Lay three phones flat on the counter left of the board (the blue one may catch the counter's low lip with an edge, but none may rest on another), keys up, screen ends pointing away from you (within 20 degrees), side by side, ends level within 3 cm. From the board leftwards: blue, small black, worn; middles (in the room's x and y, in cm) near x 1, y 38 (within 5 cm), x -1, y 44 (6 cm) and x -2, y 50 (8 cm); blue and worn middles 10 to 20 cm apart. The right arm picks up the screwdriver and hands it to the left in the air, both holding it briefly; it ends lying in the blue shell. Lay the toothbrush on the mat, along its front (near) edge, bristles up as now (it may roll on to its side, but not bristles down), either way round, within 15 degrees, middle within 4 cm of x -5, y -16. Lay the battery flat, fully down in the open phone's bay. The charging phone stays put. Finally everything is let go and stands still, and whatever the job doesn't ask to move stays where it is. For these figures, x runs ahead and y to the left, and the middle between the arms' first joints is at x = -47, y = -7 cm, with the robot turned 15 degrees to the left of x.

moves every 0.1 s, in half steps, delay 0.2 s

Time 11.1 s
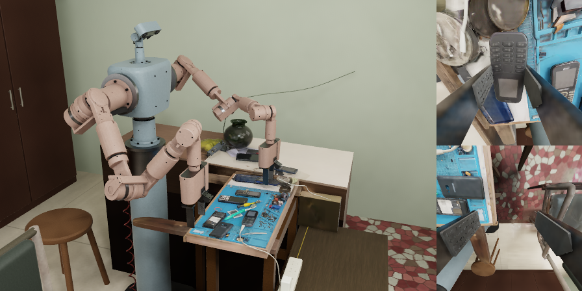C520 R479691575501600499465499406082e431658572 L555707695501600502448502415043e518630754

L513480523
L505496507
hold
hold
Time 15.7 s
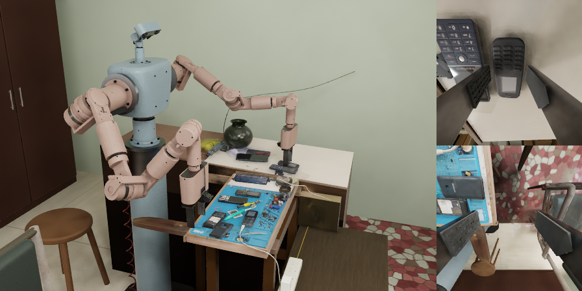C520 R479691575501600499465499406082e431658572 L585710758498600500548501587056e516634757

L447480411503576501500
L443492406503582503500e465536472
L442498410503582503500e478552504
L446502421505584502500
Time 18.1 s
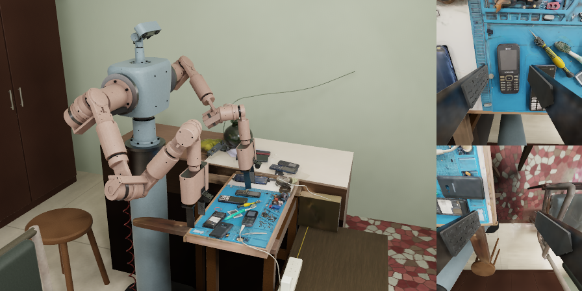C520 R479691575501600499465499406082e431658572 L534706676514599496469501405059e506641745

hold
L504518499500498500500
L505536496502496499500
L504544499503496501500
L502548499
L500538500
L498526501
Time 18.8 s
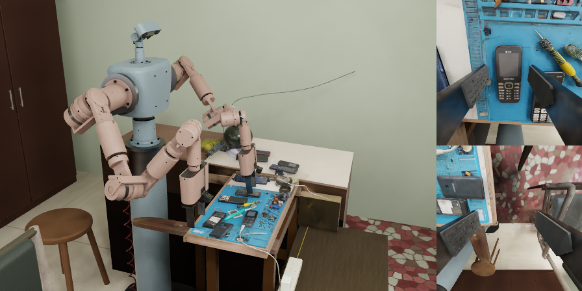C520 R479691575501600499465499406082e431658572 L536714675514599498472502404059e506641745

L498512501500498500479
L500504500500498500479
L500502500500500500492
L500500500500500500494
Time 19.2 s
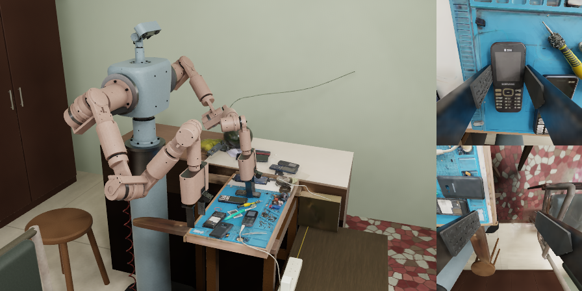C520 R479691575501600499465499406082e431658572 L535717675514599498472502404044e505642745

L500500500500500500494
L500500500500500500494
L500486500500500500504
L500474500
L503460501
L503448503
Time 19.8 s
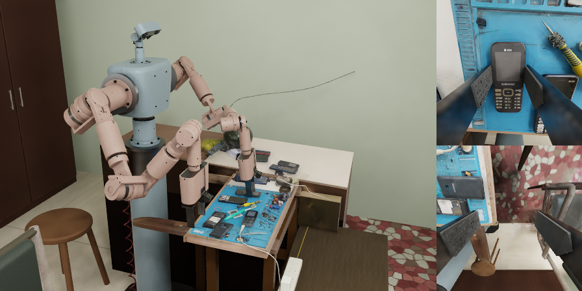C520 R479691575501600499465499406082e431658572 L535715675514599498472502404044e506641745

L509458514
L514470522
L512486517
L506496504
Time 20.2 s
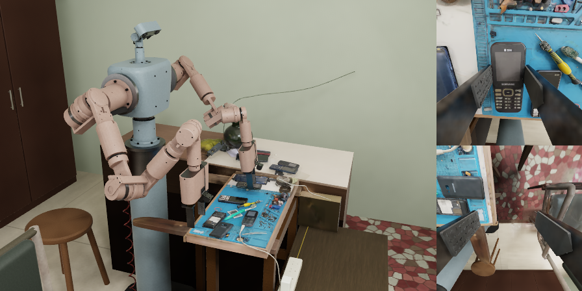C520 R479691575501600499465499406082e431658572 L536707678514599498472502404044e508640746

hold
hold
hold
R510504516500494500460 L510498516
R521508529500486500460 L520498531
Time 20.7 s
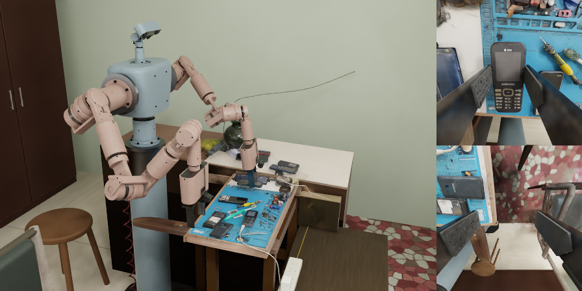C520 R479691575501600499465499406082e432658572 L537706679514599498472502404044e509640748

R531510546500478500464 L530498549500502500500
R537512557500472500476e520486508 L535496557
R548516570500460500490e525480510 L544496569500502500500
R555518576500452500500 L551496577500504500500
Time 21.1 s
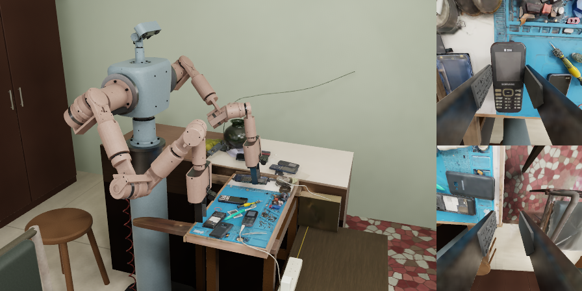C520 R485693584501600499479499402026e435657576 L543705687514599497471502404044e513642755

R561520587500446500500 L558496592500504500500
R563520592500442500500 L564494600
R563520594500442500500 L566494606500502500500
R563520594498442501500 L568492607500504500500
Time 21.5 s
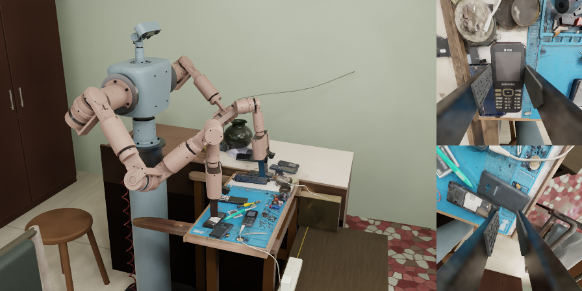C520 R497698601501600500520500402024e442653582 L554704705514599496467501406044e519645770

R559518587498448501500 L568494607502504499500
R554516580500456500500 L567498605502504499500
R545514567500466500500 L567502605500504500500
R540510558500472500500 L566504606499504498500
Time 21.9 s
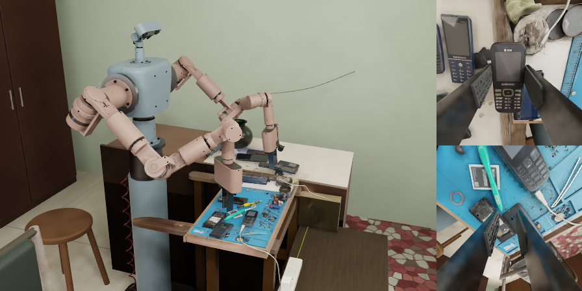C520 R510703618501600500556499417023e451648593 L567703727513599497462502407044e524645787

R529508545500480500500 L566508608499502498500e503498569
R521506535500486500500 L566508608500502500500
R511502517500494500500 L563508605501502502500
R504500505 L562506603500502500500
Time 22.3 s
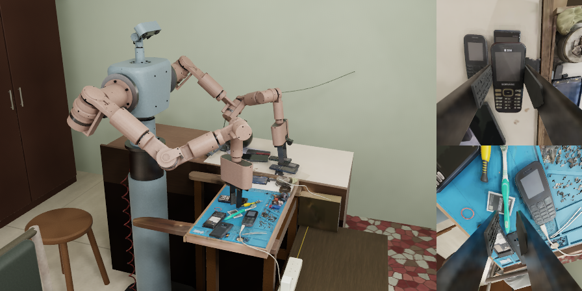C520 R516705628501600500569499428023e456644600 L581704748513599495458501409044e526643801

L558506592
L553510583500500500500
L539526561
L526542544e494510502
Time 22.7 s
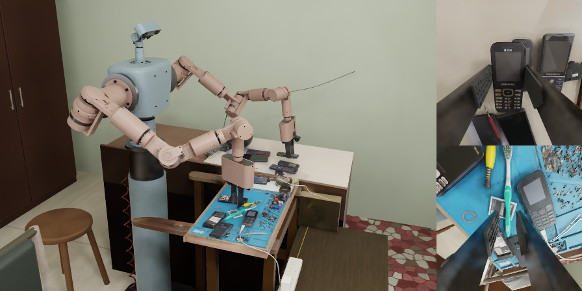C520 R517705629501600500569499428023e457643602 L593707767513599495455501410044e527640810

L512546521e492520494
L501544504
L498532501
L498520501
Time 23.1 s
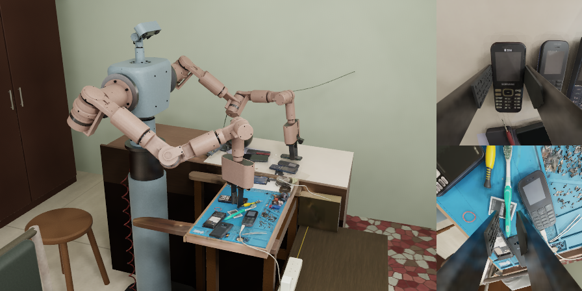C520 R517705629501600500569499428023e457643602 L597714773513599494456501410044e526641812

L500510500
hold
hold
hold
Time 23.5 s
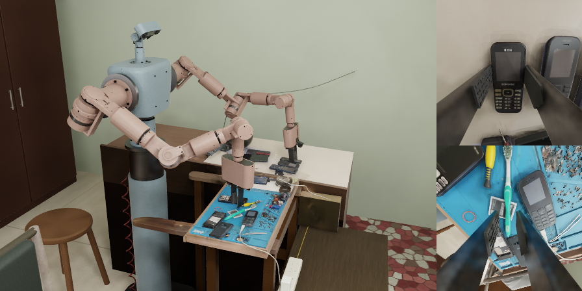C520 R517705629501600500569499428023e457644602 L597717773513599494456500410045e525642811

R497518497 L500500500500502500514
R494534494 L500500500500502500508
R492544496 L499478498
R495550498 L497458499
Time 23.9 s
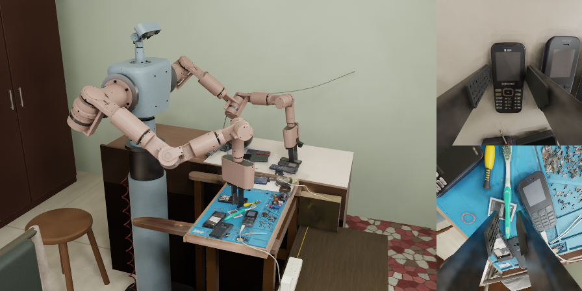C520 R517708629501600500569499428023e456645602 L597717773513599494456501410054e526642811

R497540499 L487444481500500500481
R497528499 L473436467498500501481
R498512501500500500484 L453442440491500505492
R498504501500500500484 L436454421486500509500
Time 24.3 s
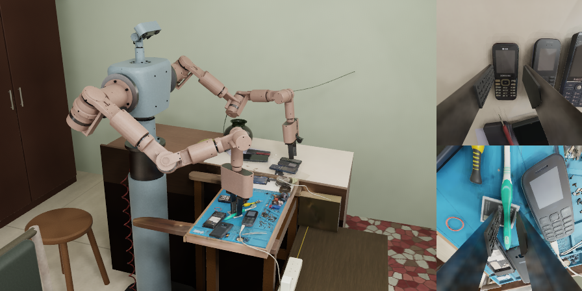C520 R516716628501600500569499428023e454648602 L594707770512599494456500410037e526641811

R500480500500500500495 L421462405481500513500
R500460500 L414468397478498516500e486534454
R486454503 L413470393474498518500e480540450
R470456504 L412470389472496516500
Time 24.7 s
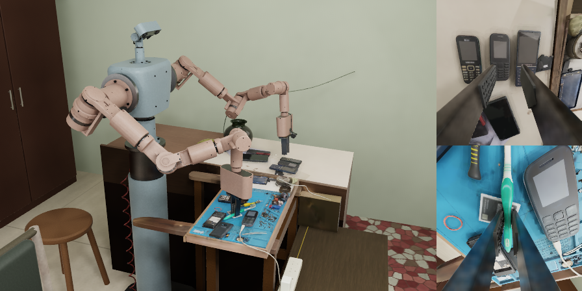C520 R515713628500600499569499428011e454648601 L578697751504598482459485410035e525643806

R480476503 L413470393474496516500
R496496499 L412470396474498516500
L414470395474498516500
L414470395474496516500e458546436
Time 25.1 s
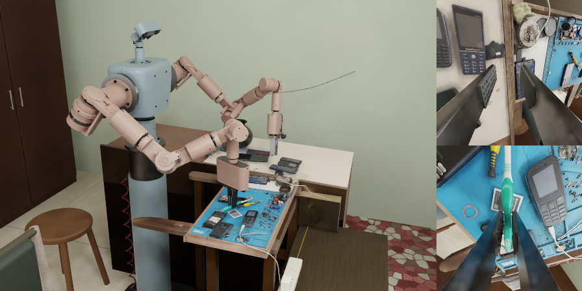C520 R512707629501600499570498428011e454648600 L560691728493592463467463413035e520651796

L422472407477496513500e456544437
L429476415480498509500
L441480430484498508500
L450484444487498507500
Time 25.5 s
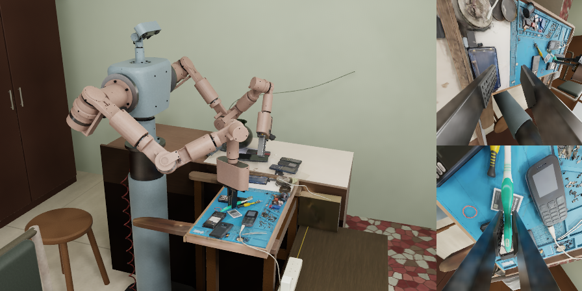C520 R512707628501600499569498428011e454648600 L543685708486584447474446420035e513659785

L464488460492500503500
L475492471494500502500
L488496485
L496500495
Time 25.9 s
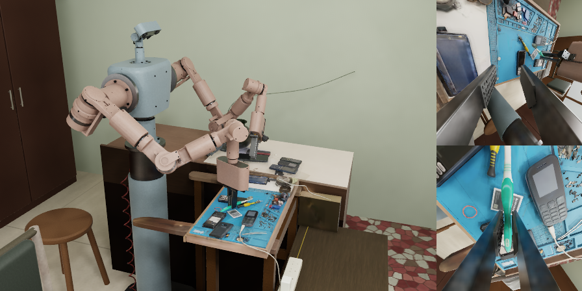C520 R512707628501600499569498428011e454648600 L536682699484580442478440424035e509662780

hold
hold
R482498498500492500490
R463498498500486500490
